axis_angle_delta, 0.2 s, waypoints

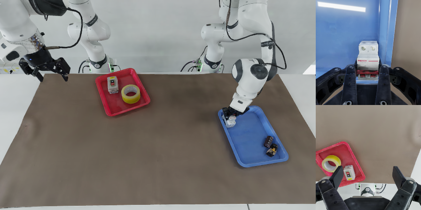R 541 -403 365, -8 0 -100, 4 -100 0, 89. L 520 396 50, 0 1 -100, 13 -99 -1, 36. Camera 1043 -24 889, -59 3 -81, 2 100 2

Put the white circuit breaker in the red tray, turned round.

left position: 0.0 -0.2 0.0; rotation: -0.74 0.67 -0.06 0.5; gripper: 0.0
